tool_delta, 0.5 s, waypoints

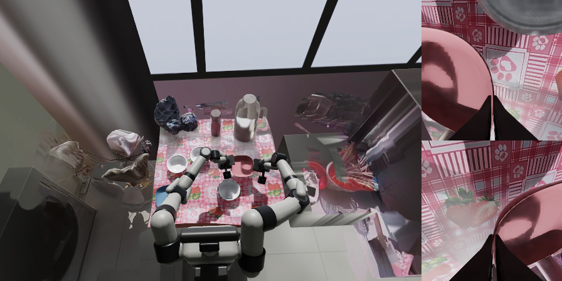R 237 1259 641, -37 90 24, -92 -38 2, 3. L 92 1256 654, 38 92 8, -92 38 -5, 2. Camera 1347, -2 83 56, 100 3 0

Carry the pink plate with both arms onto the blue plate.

R514534507500501498497 L510532483499499498498
